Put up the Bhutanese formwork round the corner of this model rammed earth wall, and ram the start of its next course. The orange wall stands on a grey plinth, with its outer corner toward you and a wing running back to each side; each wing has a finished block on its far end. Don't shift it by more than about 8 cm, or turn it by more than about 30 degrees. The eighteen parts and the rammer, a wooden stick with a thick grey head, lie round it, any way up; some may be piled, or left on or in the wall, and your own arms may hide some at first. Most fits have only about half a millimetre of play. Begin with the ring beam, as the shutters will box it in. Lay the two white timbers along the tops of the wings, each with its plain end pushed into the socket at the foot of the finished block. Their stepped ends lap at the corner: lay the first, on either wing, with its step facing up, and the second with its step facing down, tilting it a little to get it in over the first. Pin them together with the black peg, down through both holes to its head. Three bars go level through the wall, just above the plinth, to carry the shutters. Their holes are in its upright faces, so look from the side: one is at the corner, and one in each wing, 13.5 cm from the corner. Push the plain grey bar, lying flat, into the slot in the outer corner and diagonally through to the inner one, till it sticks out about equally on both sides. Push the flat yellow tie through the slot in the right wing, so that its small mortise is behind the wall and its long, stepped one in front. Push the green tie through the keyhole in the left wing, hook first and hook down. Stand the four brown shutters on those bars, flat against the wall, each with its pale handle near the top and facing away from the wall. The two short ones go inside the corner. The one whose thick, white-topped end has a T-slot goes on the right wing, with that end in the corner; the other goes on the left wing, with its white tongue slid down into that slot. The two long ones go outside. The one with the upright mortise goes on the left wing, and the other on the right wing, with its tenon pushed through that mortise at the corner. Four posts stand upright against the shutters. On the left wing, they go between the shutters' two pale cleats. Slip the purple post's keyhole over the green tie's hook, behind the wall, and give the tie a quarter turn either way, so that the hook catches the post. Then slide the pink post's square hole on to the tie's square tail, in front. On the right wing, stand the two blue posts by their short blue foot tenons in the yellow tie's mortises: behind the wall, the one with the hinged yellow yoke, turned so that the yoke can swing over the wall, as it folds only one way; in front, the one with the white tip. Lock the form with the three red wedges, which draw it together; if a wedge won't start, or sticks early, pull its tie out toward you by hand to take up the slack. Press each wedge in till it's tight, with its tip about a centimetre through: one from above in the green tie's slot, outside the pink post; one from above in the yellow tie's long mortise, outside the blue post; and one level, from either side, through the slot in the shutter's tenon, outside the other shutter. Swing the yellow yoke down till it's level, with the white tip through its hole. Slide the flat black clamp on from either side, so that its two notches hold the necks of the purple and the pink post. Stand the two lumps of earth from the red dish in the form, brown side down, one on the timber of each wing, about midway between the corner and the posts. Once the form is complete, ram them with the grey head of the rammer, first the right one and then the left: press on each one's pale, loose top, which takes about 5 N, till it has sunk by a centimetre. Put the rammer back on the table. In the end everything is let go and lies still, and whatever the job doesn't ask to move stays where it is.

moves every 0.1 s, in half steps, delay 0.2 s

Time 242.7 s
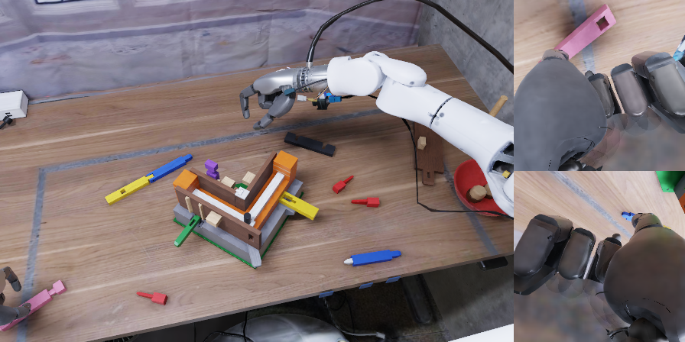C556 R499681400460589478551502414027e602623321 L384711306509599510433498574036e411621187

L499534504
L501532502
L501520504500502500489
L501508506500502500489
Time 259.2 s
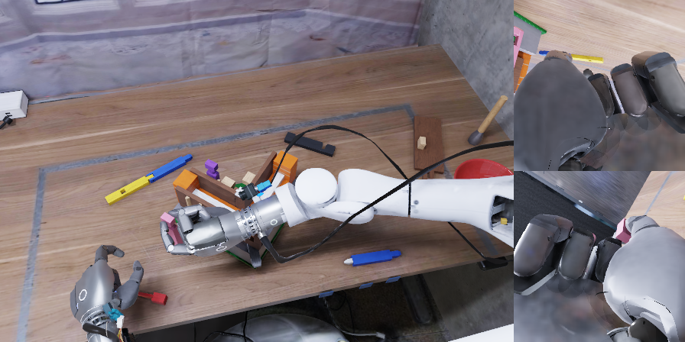C556 R460679335414512550551508586012e607633314 L437701324522569569412484545026e438649181

R501498504
R501498502
hold
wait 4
R503500503500498500491
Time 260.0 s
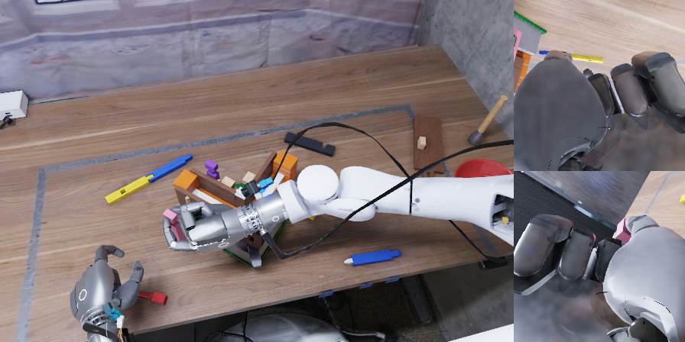C556 R460679337414512550551507586012e607632314 L437701324522569569412484545026e438649181

R504500509502496500491
R513500524
R517500533
R520500538502502499491
R520500539
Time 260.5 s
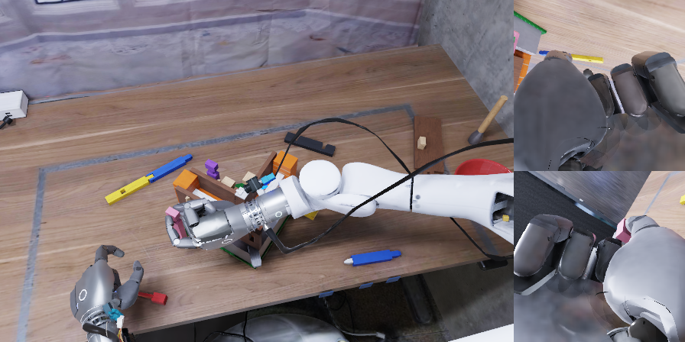C556 R462679339413511548549507587012e607632314 L437701324522569569412484545026e438649181

R513498526
R511500521
R512498519
R510500519
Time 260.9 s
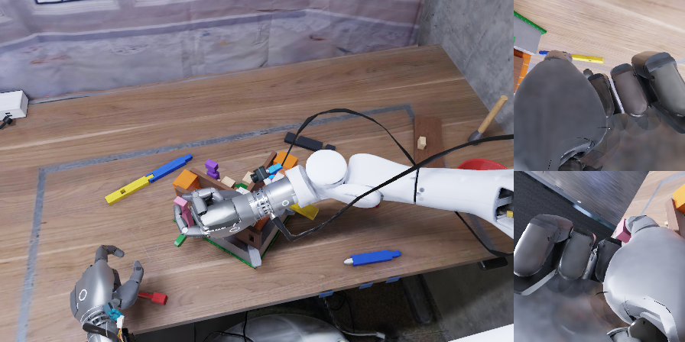C556 R465679344414512549550506587012e608631315 L437701324522569569412484545026e438649181

R508500518
R508498516
R508498516
R508500516
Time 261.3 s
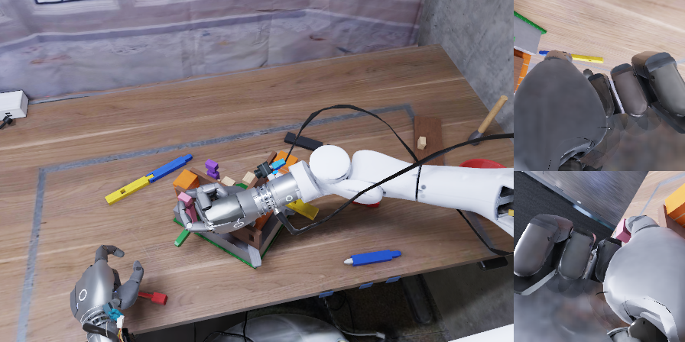C556 R467679347414512549550506587012e608630315 L437701324522569569412484545026e438649181

R508500518498500501491
R508500518
R504500511
R499500504
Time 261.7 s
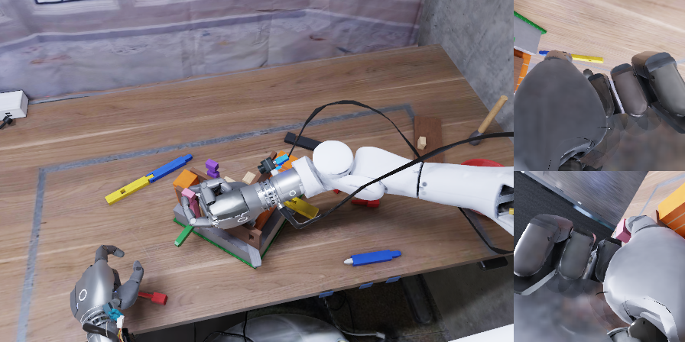C556 R468679349413512549550507587012e608630315 L437701324522569569412484545026e438649181

R499500504
R499500504
R499500504
hold
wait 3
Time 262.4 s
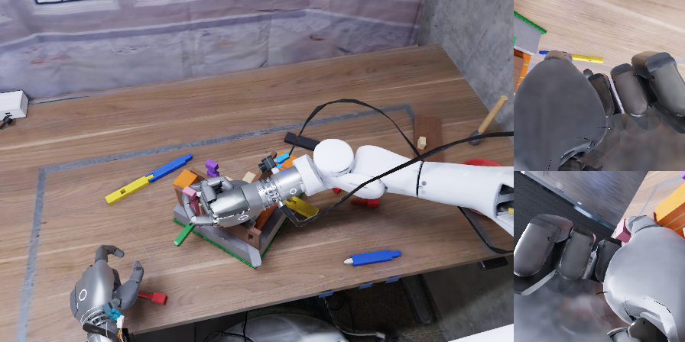C556 R468679350413512548549507587012e608630315 L437701324522569569412484545026e438649181

R501500502500500500514
R501500502500500500509
hold
hold
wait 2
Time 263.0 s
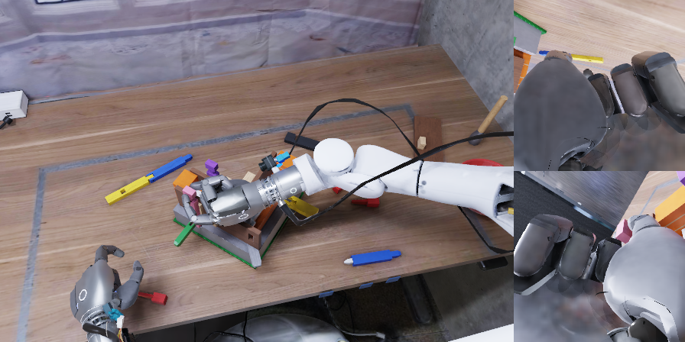C556 R469679351413512549550507587017e608630315 L437701324522569569412484545026e438649181

R502496499500500500516
R505494497500500500516
R510488492500500500508
R515484487
R523478483
